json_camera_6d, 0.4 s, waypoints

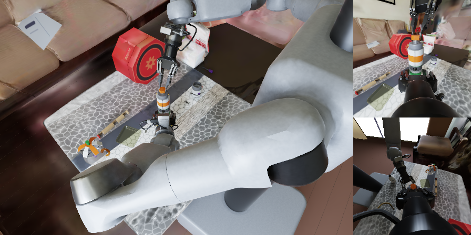R -55 -121 934, -22 91 36, -92 -32 24, 24. L -57 -30 1047, -5 -46 89, 100 -4 3, 56. Camera 992, 0 -58 -82
{"right": {"position": [-0.055, -0.121, 0.934], "rotation": [-0.329, 0.275, -0.903, -0.917, -0.321, 0.237], "gripper": 0.024}, "left": {"position": [-0.057, -0.030, 1.047], "rotation": [-0.022, -0.889, -0.457, 0.999, -0.042, 0.032], "gripper": 0.056}}

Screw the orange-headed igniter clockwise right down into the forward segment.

{"right": {"position": [-0.051, -0.117, 0.931], "rotation": [-0.673, 0.045, -0.739, -0.569, -0.669, 0.478], "gripper": 0.000}, "left": {"position": [-0.056, -0.030, 1.047], "rotation": [-0.022, -0.889, -0.457, 0.999, -0.041, 0.032], "gripper": 0.015}}
